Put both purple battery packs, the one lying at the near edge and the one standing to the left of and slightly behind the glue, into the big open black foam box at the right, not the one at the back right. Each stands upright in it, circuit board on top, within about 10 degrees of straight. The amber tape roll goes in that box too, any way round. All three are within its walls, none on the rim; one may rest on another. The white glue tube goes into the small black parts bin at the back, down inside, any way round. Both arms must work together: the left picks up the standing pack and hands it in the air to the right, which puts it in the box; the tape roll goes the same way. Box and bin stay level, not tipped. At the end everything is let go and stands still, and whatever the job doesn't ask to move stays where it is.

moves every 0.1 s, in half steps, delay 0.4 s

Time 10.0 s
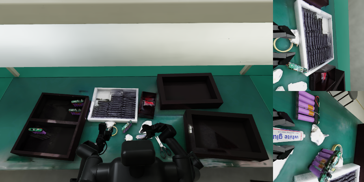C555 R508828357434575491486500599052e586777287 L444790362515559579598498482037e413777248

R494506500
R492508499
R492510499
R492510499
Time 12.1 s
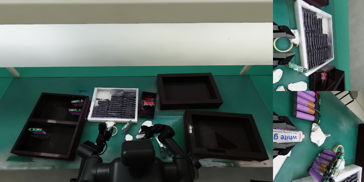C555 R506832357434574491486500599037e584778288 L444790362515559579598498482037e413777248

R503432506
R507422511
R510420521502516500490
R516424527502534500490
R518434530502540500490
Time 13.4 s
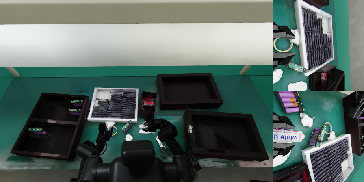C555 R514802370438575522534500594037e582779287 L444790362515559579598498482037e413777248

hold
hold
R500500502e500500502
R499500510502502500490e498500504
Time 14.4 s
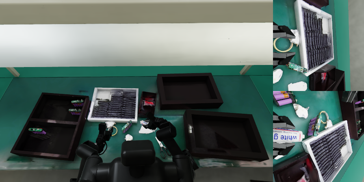C555 R514800376440573533546498589037e578780289 L444790362515559579598498482037e413777248

R505490581513524507490e478500526
R507490585514528505490e476498526
R509488585513530507490e473498530
R511486585511530509490e473496530
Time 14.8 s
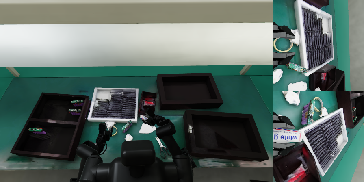C555 R514799390443568547558492581037e575780292 L444790362515559579598498482037e413777248

R515486584511532509490e473494530
R517484580509534509490e473494532
R520486574507534509490e473492530
R520486570507534509490e471492530
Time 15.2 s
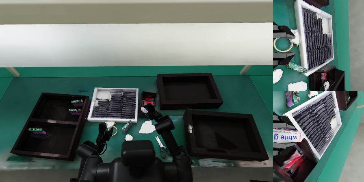C555 R516797407452560565574488566037e570780297 L444790362515559579598498482037e413777248

R521488562505534508490e472492528
R522490554503534508490e474490528
R522492548501532508490e476488528
R521494542499530508490e476488526
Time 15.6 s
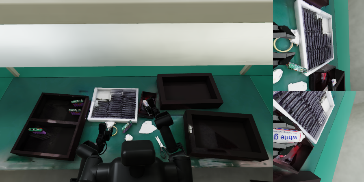C555 R520795422467552579589490544037e565779303 L444790362515559579598498482037e413777248

R521496534497528508490e478488524
R518498528497526508490e480490520
R516500521498524506490e482490519
R511500515496520504490e485492515
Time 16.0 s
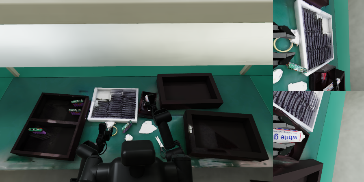C555 R524794431484550585597494522037e560777308 L444790362515559579598498482037e413777248

R509500511496514504490e487492513
R505500508498510504490e491494509
R505502506498506502490e496496506
Re498498504
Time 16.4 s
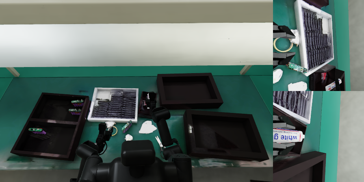C555 R528794435497552585600499504038e556775311 L444790362515559579598498482037e413777248

hold
hold
hold
hold
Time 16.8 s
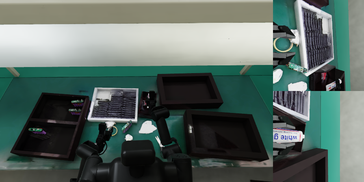C555 R529794436500553585600500500038e555774313 L444790362515559579598498482037e413777248

L498512506498496500500e501504508
L486548521490488499500e500506520
L479590534482480499500e499510534
L469622536476474500500e499512542
L470632526474474502500e499510542
L473618514476478504500e497508538
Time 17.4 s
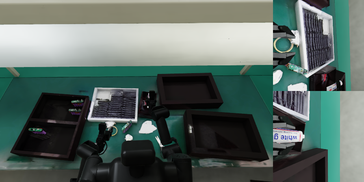C555 R529794437500553585600500500038e555774313 L443794364512562578599498487037e413778250

L483578507482486503500e498506528
L494532503492494501500e499502516
L500504504
hold
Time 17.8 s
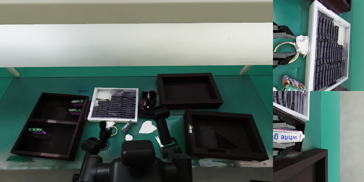C555 R529794437500553585600500500038e555774313 L436819369497574567600499506037e413780256

hold
hold
R492506503e500500500
R477526510502500500490e505496506
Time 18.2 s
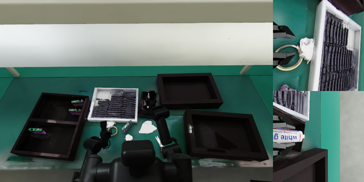C555 R529794437500553585600500500038e555774313 L435823369495577564600500508037e413780259

R467552515502502500490e511492513
R477578514500506500490e517488517
R499586512498512498490e516486519
R520580506496514496490e515486517
R524552502498510496490e511490513
R514522501500504496490e506496504
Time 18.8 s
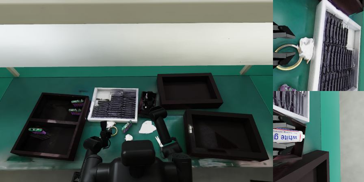C555 R524802440501552585600503497038e556773315 L435823369495576564600500508037e413780259

R504504500
hold
hold
hold
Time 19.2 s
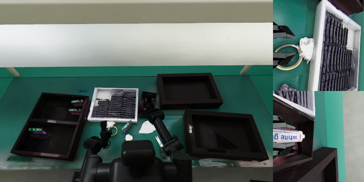C555 R527813440508553584599501490038e558771317 L435823369495576564600500508037e413780259

R500508500 L500510502
R500514500 L500520502
R500522500 L498526500
R498522500e511492511 L498526500
R498520498e515490513 L498526500
R504514500 L498522500
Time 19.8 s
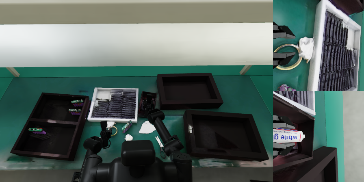C555 R527815441509552585599500490038e558771318 L435824370495576565600499509037e413780259

R502512500 L498518500
R500508500 L498510500
R498506500 L500510500
R498508500e509490511 L500510500
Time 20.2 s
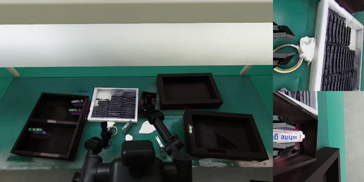C555 R527818440508553585599500490038e559770319 L435828370495576564600499509037e412780259

R498510500e511488513 L498512500
R504510500 L498512502
R502506500 L498510500
R502504500 L498506500
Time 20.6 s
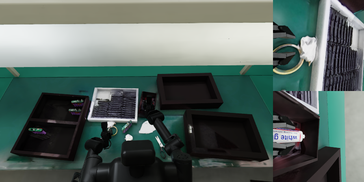C555 R526820440508553585599501490038e560769319 L435830370495576564600499509037e412780259

hold
hold
hold
hold
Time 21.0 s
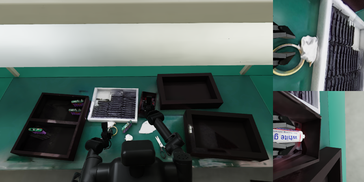C555 R527821441509553585599500490038e561768320 L435832371495576564600499509037e412780259

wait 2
R500502500500500500516 L500500500500500500464
R500500500500500500516 L500500500500500500464
R498500498498500500513 L500500500500500500475
L500500500500500500493
L500500500500500500493
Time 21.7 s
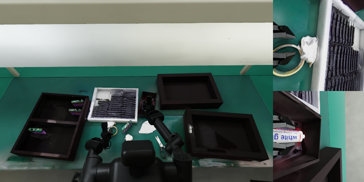C555 R527821441509553585599500490039e561768320 L435832371495576564600500508025e412780259

L500500500500500500493
hold
R500490500 L505494482
R502478500 L513490465
